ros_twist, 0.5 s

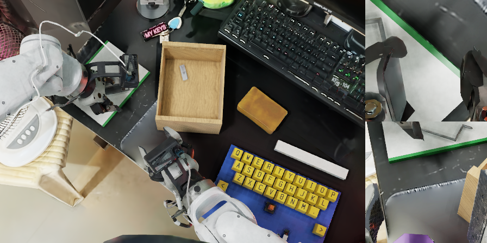R 383 101 135, 65 71 -27, 74 -67 -1, 60. L 477 215 67, 9 -43 -90, -96 -28 4, 34. Camera 186 4 1079, 25 4 -97, 17 -98 0

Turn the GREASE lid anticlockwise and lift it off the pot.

right_twist: {linear: {x: -0.029, y: -0.013, z: -0.023}, angular: {x: -0.46, y: 0.45, z: -0.11}}
right_gripper: {position: 0.064}
left_twist: {linear: {x: -0.094, y: -0.065, z: -0.012}, angular: {x: -0.62, y: -0.10, z: -0.27}}
left_gripper: {position: 0.058}
